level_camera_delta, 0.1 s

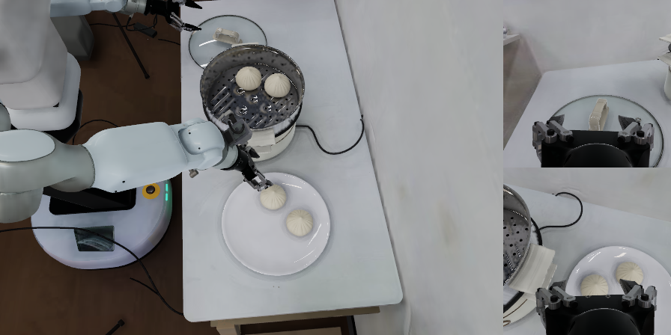R 31 996 487, 49 85 21, 39 0 -92, 89. L -179 1077 1112, 91 41 6, 2 11 -99, 90. Camera 1190, 0 89 45, 100 0 0

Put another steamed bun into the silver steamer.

R495567489500506502501
